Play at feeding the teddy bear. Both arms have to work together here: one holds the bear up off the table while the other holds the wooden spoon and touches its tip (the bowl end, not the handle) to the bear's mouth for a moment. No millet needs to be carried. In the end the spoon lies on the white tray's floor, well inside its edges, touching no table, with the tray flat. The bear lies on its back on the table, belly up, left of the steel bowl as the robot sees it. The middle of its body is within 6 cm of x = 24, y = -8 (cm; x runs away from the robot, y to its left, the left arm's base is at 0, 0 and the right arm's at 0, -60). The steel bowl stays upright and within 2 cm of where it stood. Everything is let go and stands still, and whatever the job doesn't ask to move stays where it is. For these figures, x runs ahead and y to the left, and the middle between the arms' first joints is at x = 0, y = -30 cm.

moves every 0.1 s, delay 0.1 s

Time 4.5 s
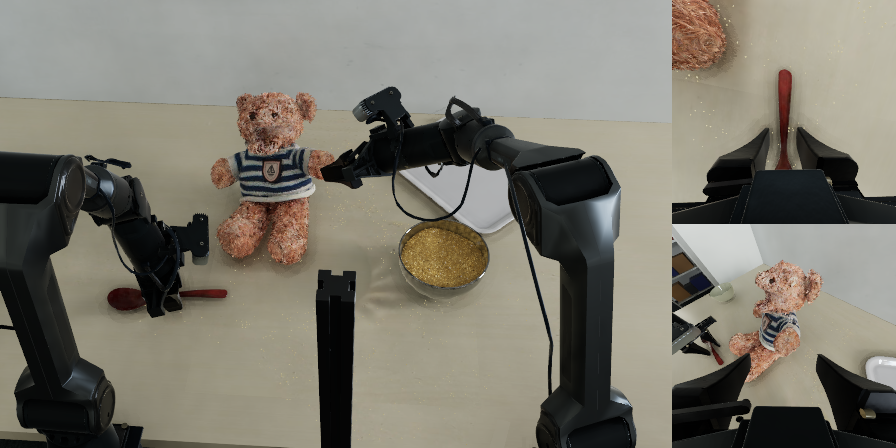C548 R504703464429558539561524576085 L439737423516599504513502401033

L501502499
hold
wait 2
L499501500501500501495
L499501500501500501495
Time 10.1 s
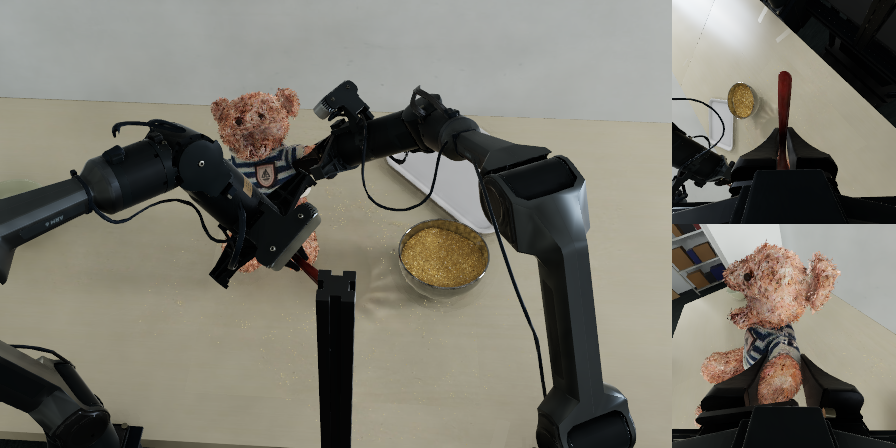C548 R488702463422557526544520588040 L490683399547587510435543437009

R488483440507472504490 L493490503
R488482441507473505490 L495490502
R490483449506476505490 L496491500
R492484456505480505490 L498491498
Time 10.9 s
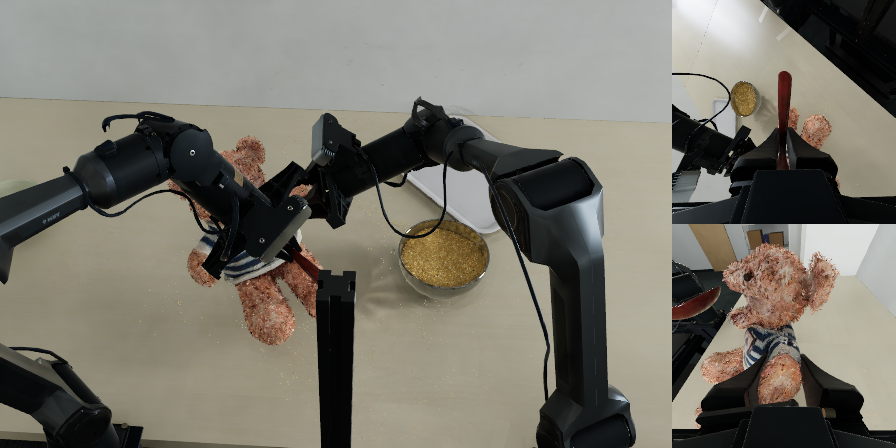C548 R483698436415553494499509600040 L488682401549587510434544439009

R499491493499498503490 L499493497
R499491494499499503490 L499495499
R499491495499499503490 L499498499
R499491495499499503490 L500499500
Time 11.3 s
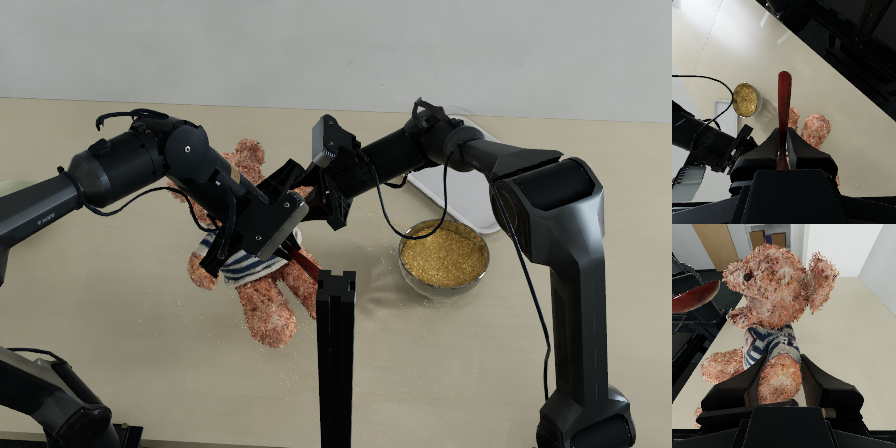C548 R483697435415552493498509600040 L487681400550586510435545439009

R499492495
R500495497
R500498499
hold
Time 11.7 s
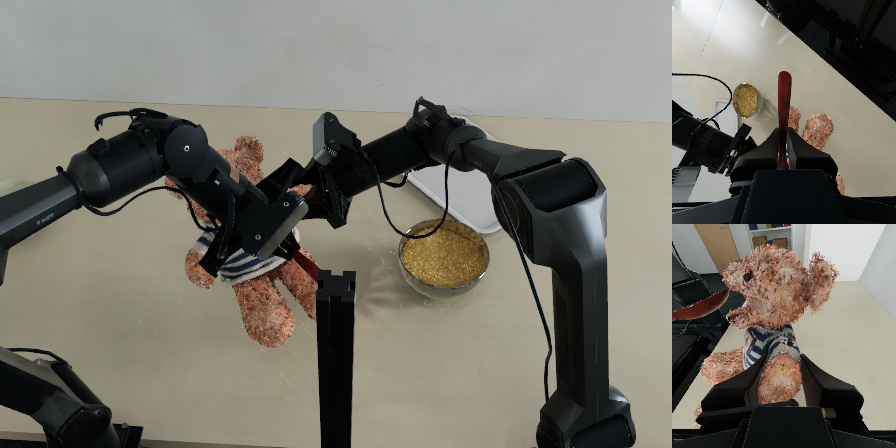C548 R483695434414550492497510599040 L487680400550586510435545439009

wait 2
L498502502
L496504503
L497504503
L496505503
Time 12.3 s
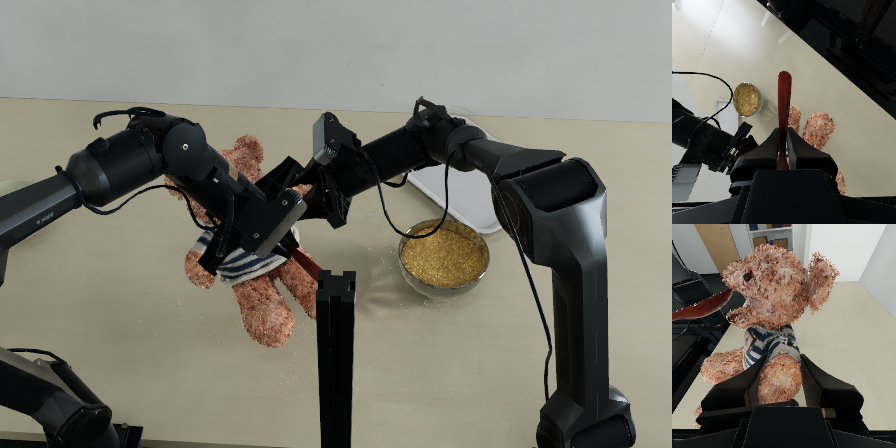C548 R483695434414550492497510599040 L487680401550586510435545439009

L495507503
L494507504
L494506505
L494505506
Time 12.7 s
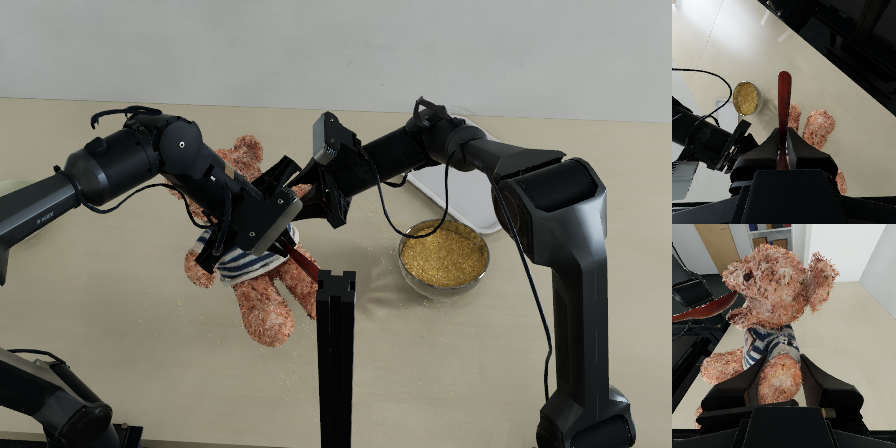C548 R483695434414550492497510599040 L486681402551586510435546439009

L500500500500500500500
L500500500
hold
hold
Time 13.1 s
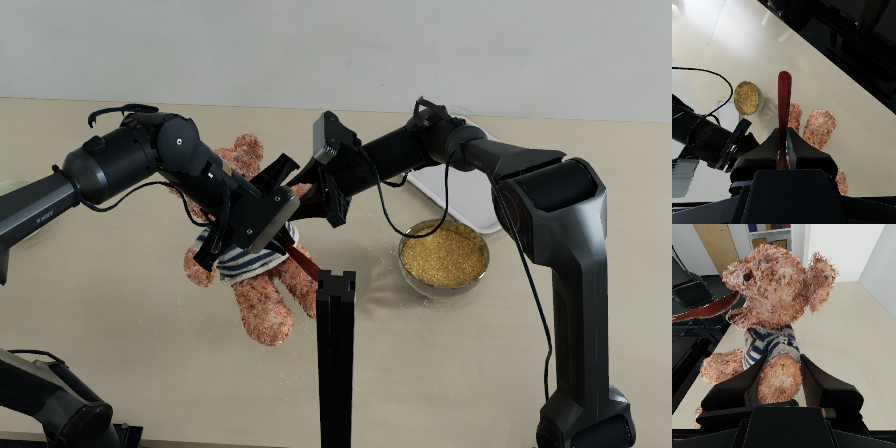C548 R483695434413549492497510599040 L486681402551585510435546439009

hold
hold
hold
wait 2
L500503500
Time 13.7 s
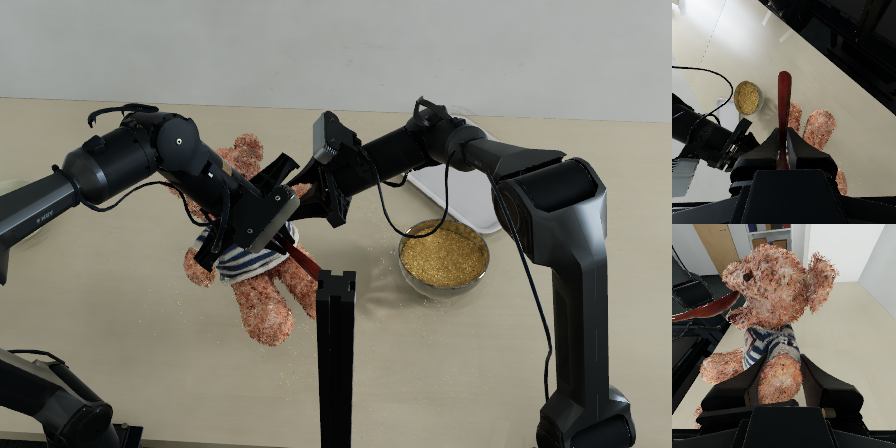C548 R483695434413549492497510599040 L486681402551585510436546439009

L502506500
L502508500
L503509500
L502510502
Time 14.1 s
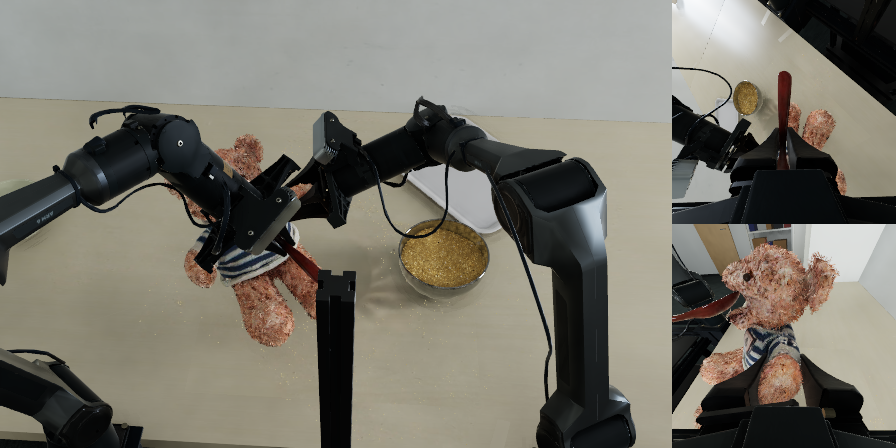C548 R483695434414550492497510599040 L486681402551586510435546439009

L502509503
L500509504
L499509505
L499508506
